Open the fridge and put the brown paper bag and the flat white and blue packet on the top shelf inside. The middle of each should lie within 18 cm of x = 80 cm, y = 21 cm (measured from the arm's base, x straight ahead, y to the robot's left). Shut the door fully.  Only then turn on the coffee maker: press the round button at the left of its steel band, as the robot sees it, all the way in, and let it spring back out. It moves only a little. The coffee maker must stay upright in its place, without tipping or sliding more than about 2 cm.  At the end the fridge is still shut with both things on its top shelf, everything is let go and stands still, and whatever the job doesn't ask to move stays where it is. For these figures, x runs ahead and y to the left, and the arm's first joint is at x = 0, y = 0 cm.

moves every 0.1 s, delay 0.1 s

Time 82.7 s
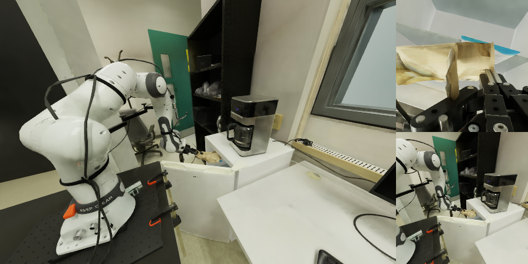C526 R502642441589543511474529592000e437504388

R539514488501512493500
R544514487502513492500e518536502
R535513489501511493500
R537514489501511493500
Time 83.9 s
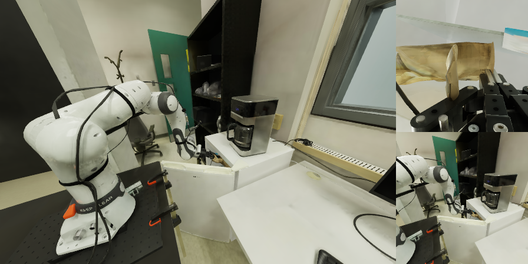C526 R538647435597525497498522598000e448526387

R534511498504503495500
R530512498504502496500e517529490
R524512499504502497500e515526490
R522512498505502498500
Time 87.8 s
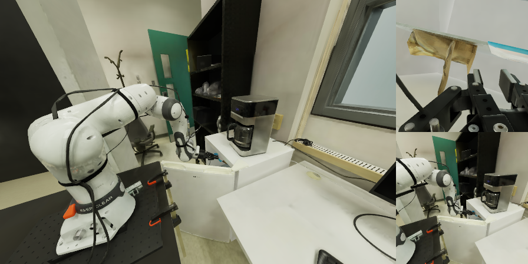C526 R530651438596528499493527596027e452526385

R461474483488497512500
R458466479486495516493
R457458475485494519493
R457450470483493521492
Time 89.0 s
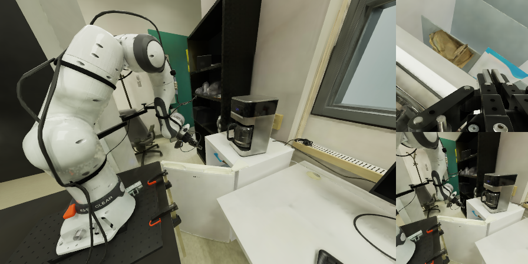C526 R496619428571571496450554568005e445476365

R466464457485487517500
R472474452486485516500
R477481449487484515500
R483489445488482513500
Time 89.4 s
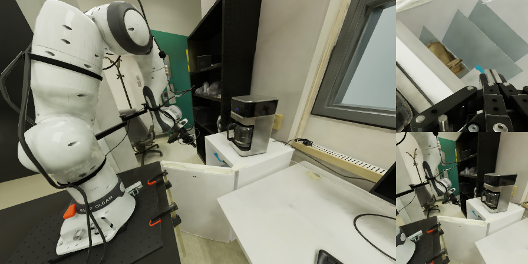C526 R487610418557582493430553547001e440464354

R487494443489481512500
R488497442490481512500
R490498443490480511500
R492498444491479511500
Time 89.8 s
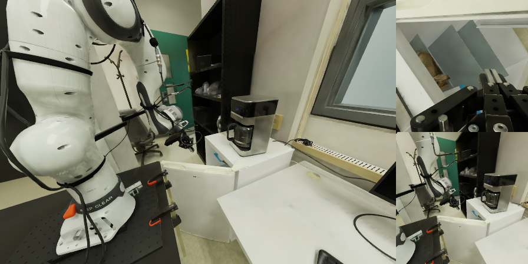C526 R484611405549587493417549526001e438460347

R493498445491479510500
R493497446491479510500
R493497446491479510500
R492497447492479510500
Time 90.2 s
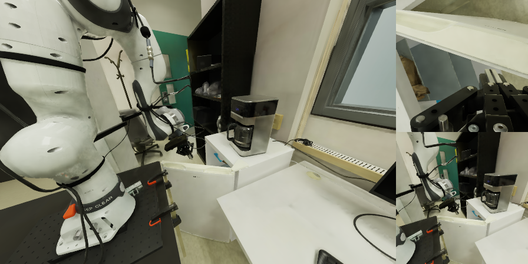C526 R482614389541591493409541499001e438457341

R492497448492480510500
R493503452493482510500
R494509458494484509500
R495507472497490506500
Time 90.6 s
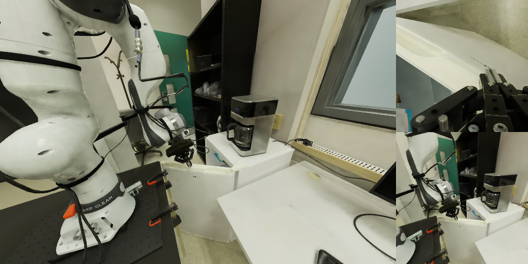C526 R480616375533594490408530475001e438456336

R496514484500495504500
R496518494501499503500
R496522499502501502500
R499523502503504502500
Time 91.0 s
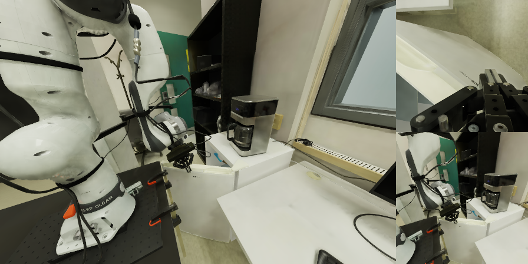C526 R479619369531595490410525464001e441457335

R501521502503505501500
R503518502503505501500
R504515501502505500500
R504513500502505500500
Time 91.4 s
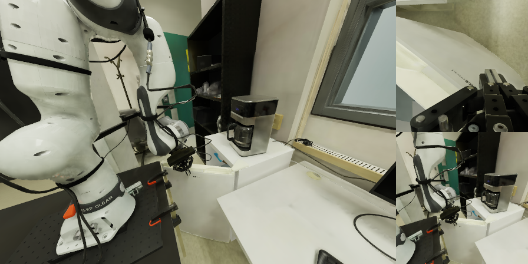C526 R478625369530595491410524463001e447461338

R504512499502505500500
R504512499502505500500
R504509499502505500500
R504506499502505500500
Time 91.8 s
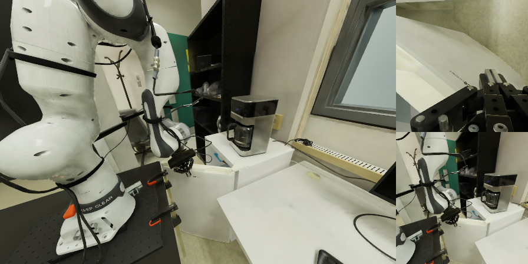C526 R478628369529595491410524463001e450463339

R503504499502505500500
R503502498502505499500
R503501498501505499500
R503501498501505499500
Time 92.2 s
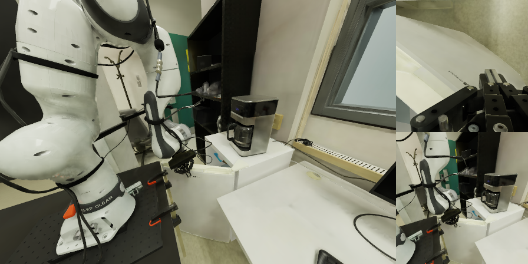C526 R478629369529595491410524464001e451464340

R503500498501504500500
R502500499501503500500
hold
R498500502
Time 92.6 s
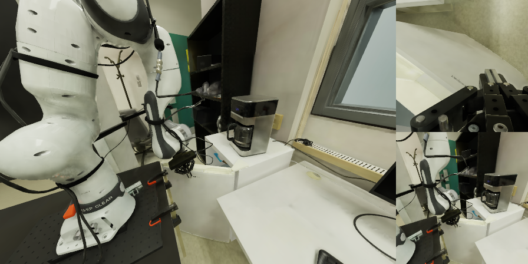C526 R479629369530595491409525468001e451464340

R498500502
R498500502
R498500502
hold
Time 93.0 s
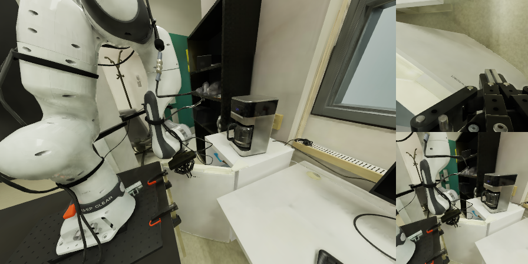C526 R479629369530595491409525468001e451464340

hold
hold
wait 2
R503500514499496499500
R506500528497493498500
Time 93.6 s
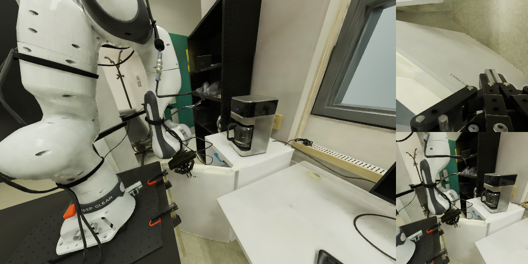C526 R479629369529595491409525468001e451464341

R508500540495488497500
R510501545493485496500
R511502545491481495500
R500500500500500500500
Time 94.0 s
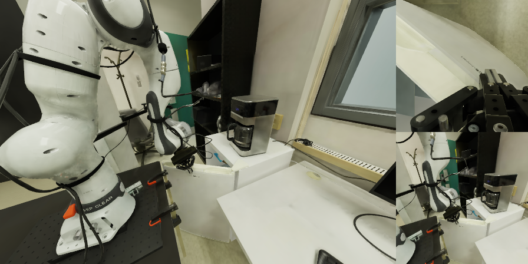C526 R480629378532594493413526458000e450465344

R500500500500500500500
R498500492
R499499492
R498499494
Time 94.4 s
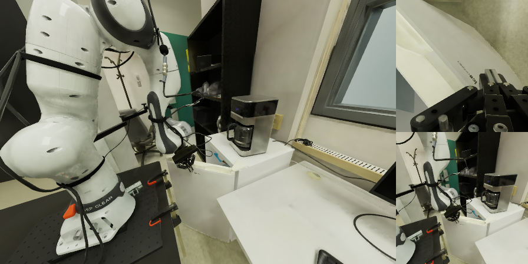C526 R481629380532594493413527458000e450465345

R497499495
R497499495
R497499495
R498499495
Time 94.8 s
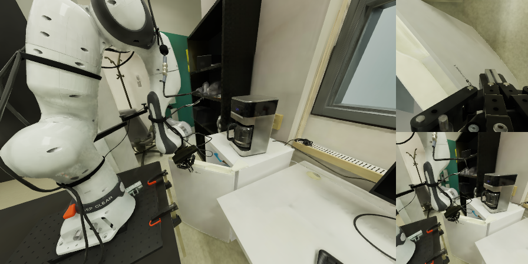C526 R481629379532594493413526458000e450465345

R499498496
R500498497
R500498499
R500497500
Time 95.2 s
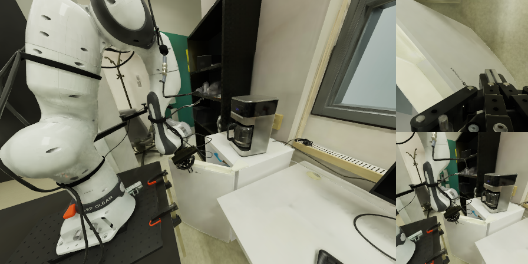C526 R480629378532595492413526458000e450465345

R500497502
R500497502
R500497502
R500497501
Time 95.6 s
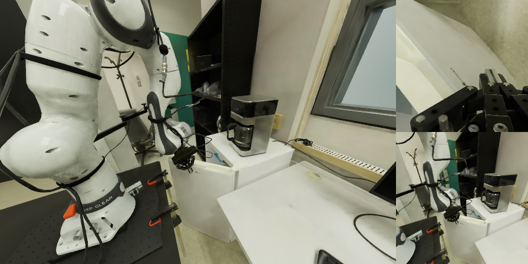C526 R480629378532595493413526458000e450465345

R501498500
hold
hold
hold
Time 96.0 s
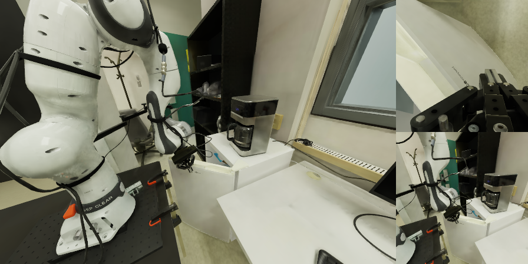C526 R480629378532595493413526458000e450465344

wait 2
R501501503498498499500
R502501507497496499500
R503501511496495498500
R505501514495495498500
R506501517495494497500
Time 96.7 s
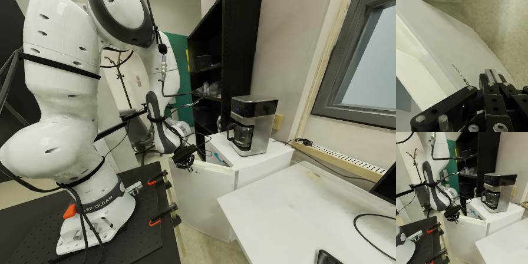C526 R480628379532594492414526455000e450465345

R506502518495493497500
R507503521494492496500
R508504523494490496500
R510505527493488496500
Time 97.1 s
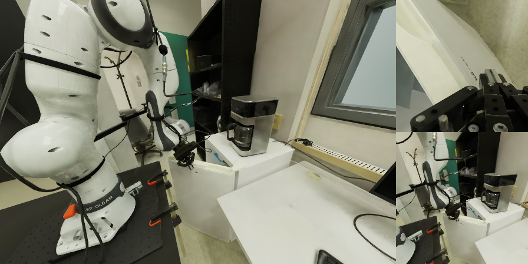C526 R482627383536593491419526448000e449465346

R511507530492486496500
R514509534491484496500
R517509540491483495500
R521509545490481495500
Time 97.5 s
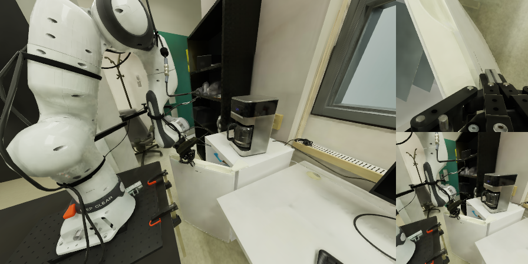C526 R485626390542590490430525433000e448466350

R524510547489480494500
R526511547488479494500
R527512546487479494500
R527513543487479495500
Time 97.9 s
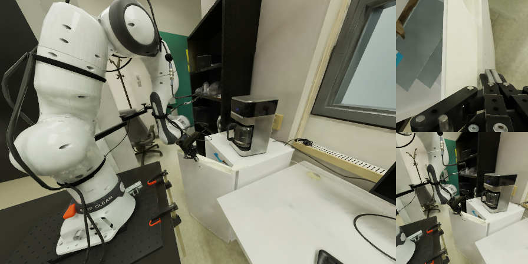C526 R491625400549587491445522420000e448469354

R527514541487480495500
R527514537487481495500
R527514535488482495500
R525515530489484495500
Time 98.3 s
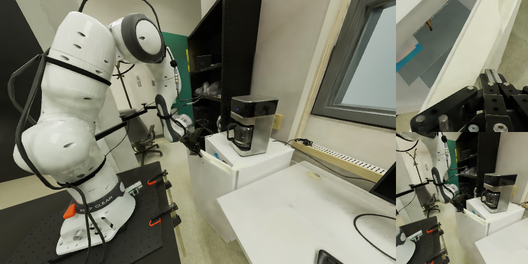C526 R500625411556582491466514407000e450473358

R524515527490486496500
R522515522491488496500
R521515519492489496500
R515514514494492497500
